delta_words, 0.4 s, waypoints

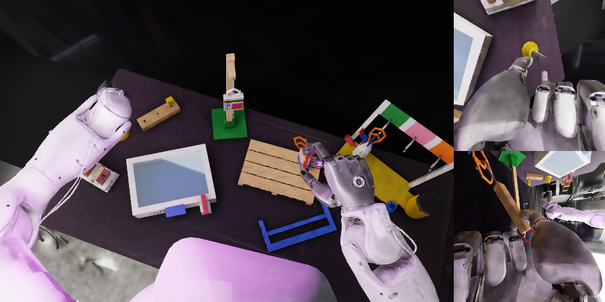R 175 717 238, -46 64 61, -27 56 -78, 16, tips -47 -81 193, -46 -107 194, -27 -77 97, -7 -80 91, 11 -88 81. L -334 905 434, -50 87 -2, -5 0 100, 35, tips -50 72 194, -49 116 195, -27 77 97, -6 80 92, 12 87 83. Camera 1032, 0 94 34, 100 0 0

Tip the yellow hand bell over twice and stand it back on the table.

R right 21 up 5 near 10 tipaway 1 close 16t500501500i500501500 L down 1 tipright 1 open 2t500500500i500499500
